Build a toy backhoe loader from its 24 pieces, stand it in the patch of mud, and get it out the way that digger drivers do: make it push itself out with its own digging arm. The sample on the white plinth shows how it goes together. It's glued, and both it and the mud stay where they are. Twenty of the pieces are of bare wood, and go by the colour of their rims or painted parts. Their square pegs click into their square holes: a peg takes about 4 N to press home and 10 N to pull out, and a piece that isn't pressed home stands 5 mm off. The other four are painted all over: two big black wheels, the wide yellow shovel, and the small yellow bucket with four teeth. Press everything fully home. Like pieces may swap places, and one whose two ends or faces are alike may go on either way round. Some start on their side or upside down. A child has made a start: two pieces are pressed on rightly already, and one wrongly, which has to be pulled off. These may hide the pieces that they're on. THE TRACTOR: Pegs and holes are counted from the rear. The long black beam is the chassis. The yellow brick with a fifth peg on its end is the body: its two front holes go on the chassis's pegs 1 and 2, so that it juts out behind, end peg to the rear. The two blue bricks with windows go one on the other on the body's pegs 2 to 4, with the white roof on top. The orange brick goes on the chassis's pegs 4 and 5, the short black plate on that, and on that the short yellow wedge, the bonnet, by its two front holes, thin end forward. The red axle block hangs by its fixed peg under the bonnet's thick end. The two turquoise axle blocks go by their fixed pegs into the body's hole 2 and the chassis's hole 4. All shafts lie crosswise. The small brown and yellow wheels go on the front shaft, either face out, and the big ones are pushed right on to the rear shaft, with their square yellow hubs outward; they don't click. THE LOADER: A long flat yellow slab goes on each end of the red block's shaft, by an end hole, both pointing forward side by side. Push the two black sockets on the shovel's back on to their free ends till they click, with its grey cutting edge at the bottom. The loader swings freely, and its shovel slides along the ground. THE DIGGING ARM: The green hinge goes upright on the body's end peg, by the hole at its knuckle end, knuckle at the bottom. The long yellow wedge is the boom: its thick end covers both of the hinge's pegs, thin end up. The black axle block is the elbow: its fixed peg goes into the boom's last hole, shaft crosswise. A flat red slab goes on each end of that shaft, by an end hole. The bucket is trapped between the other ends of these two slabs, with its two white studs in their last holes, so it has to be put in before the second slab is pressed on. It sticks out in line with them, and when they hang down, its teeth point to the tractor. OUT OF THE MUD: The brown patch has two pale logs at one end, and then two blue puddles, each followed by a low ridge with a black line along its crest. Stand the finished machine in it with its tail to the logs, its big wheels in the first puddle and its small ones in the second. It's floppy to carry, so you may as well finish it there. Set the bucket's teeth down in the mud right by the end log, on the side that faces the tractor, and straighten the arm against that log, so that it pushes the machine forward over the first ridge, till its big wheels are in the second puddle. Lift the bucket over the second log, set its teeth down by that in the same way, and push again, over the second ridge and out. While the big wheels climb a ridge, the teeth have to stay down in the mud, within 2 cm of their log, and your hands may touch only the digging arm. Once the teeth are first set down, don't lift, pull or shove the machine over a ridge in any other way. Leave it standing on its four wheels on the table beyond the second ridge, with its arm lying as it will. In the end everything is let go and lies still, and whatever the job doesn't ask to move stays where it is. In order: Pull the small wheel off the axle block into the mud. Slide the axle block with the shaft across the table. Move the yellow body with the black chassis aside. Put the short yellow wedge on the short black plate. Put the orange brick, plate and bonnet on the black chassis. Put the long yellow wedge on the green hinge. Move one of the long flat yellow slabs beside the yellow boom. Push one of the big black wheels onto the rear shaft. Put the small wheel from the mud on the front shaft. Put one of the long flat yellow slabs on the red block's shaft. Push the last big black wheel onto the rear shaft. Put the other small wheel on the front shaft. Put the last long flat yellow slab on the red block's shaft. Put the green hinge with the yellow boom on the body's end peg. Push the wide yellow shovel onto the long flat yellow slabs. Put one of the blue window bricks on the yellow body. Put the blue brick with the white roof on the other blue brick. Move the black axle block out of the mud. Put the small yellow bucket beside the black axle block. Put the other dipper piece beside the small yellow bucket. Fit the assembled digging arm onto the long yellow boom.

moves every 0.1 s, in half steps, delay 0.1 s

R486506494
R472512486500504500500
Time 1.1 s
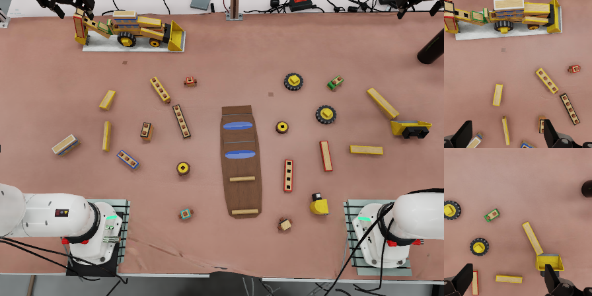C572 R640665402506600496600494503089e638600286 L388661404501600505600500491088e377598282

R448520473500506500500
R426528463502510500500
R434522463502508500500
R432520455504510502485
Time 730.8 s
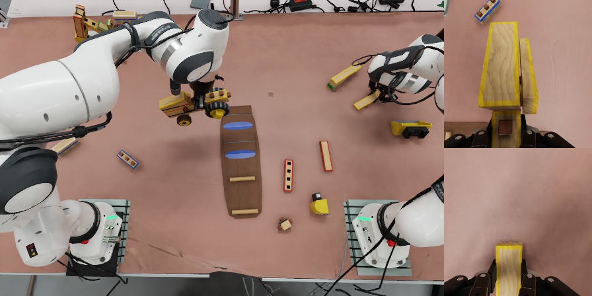C572 R659765390500600500548500412031e632616312 L473706354478597491490507599032e405603280

L504500500502530500490
L504500502504540500490
L504500504506546502490
L502498504506552502490
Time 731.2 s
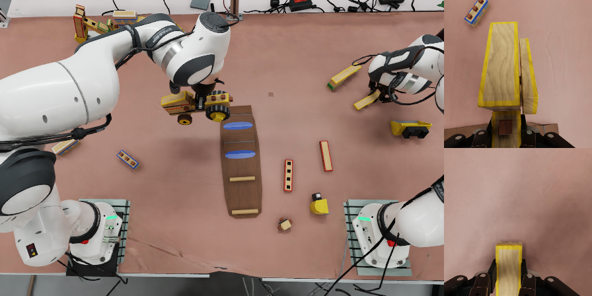C572 R659765390500600500548500412031e632615312 L475707353479598494507508599032e404603280

L502498504506554502490
L502498504506554502490
L502498504506556504490
L502498504506556504490
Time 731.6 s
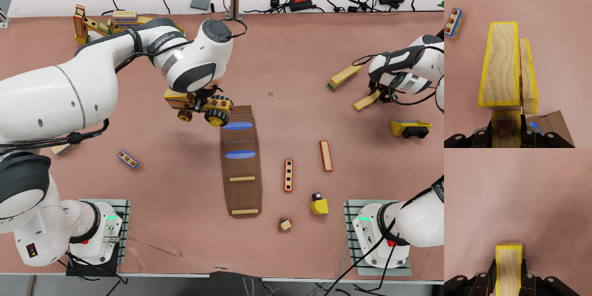C572 R659765390500600500548500412031e632615312 L476707353479598501533506594032e403602279

L504498502506556502490
L504498502506556502490
L504496502506556502490
R500482500 L504496502506556502490
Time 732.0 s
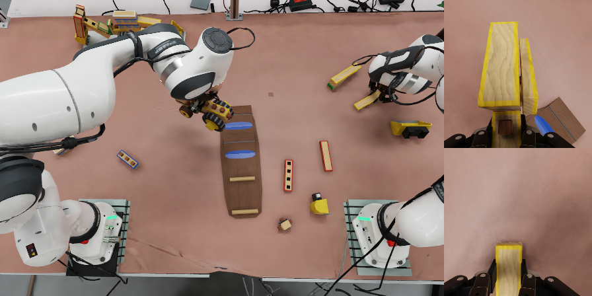C572 R659765390500600500548500412031e632615312 L478707353480598508558505581032e401601277

R498466500 L504496502506556502490
R478448496502492508490 L504496502506556502490
R458436488504484514490 L504496502506554502490
R434436479506474524490 L504496502506554502490
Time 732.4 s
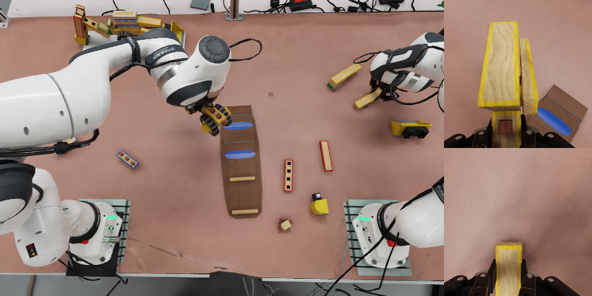C572 R659762391500600502548502412031e632614310 L479707352483598513577504564032e399600276

R416442475510466530490 L506496502506552502490
R430460477510472526490 L504496502506540502490
R430466479510472528490 L504496502506540502490
R426468479512468530490 L504496504506542502490
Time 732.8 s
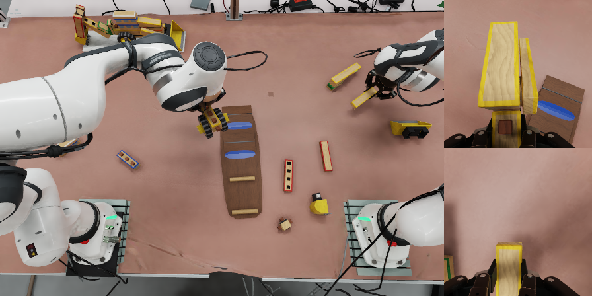C572 R647753388487599505559512420031e635608302 L480707352488598518591504541032e396599274

R438476485510474526490 L504496504506536502490
R432472485510472526490 L504494504506538502490
R424468485512468530490 L506494502506542502490
R436472487510474526490 L504494502506536502490
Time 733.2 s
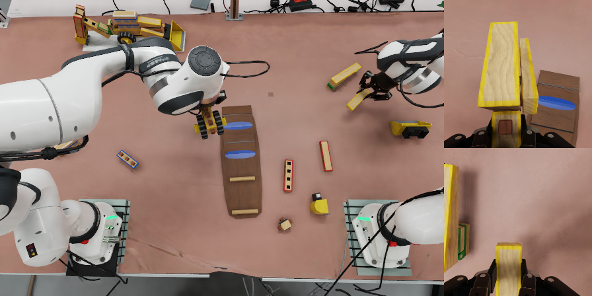C572 R637750385474596507567524430031e637605298 L480707352492598521597503523032e394598274

R432468487512472528490 L504494502506538502490
R426464487514470530490 L506494502506542502490
R438470489512474526490 L506494504506534502490
R432468489512472526490 L506494504506538502490
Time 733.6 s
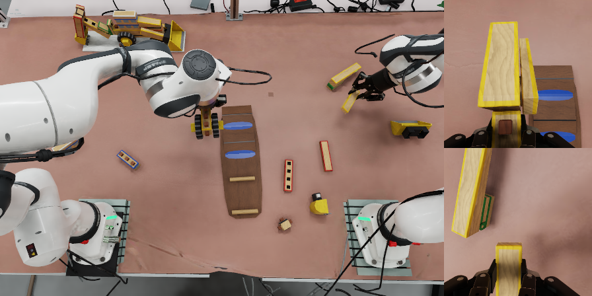C572 R627746383460592507573536442031e637604295 L481707351496597522600503504032e393598273

R426464487514470530490 L506494504506542500490
R438470491512474526490 L504494506504534500490
R434468491512472528490 L504494504504536500490
R426464489514470530490 L504494506504540500490
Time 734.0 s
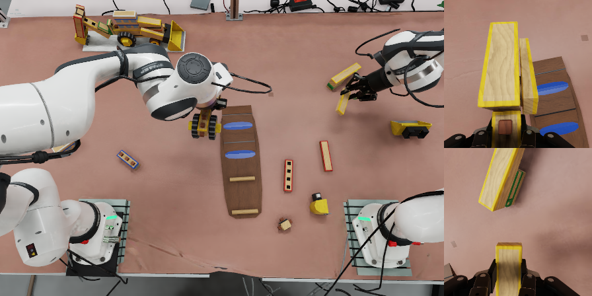C572 R617743381450586506575547453031e637603293 L482707351500597524599503487032e391597272

R438468495512476526490 L504494508504534500490
R432466497514474528490 L504494506504536500490
R426462499516472530490 L504496504502540500490
R438468503514476526490 L504494504502534498490
